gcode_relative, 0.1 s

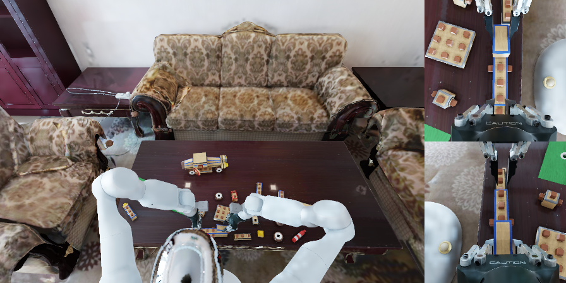R 417 -71 80, -3 50 -86, 100 4 -1, 31. L 414 50 95, 0 -19 -98, -100 -4 1, 19. Camera -81 -59 1262, 70 4 -71, 3 -100 -3

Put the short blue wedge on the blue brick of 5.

T1 G91 G1 X-0.3 Y0.8 Z-0.1 A0.0 B0.0 C0.0 S0.0
T2 G91 G1 X0.0 Y0.0 Z0.0 A0.0 B0.0 C0.0 S19.6
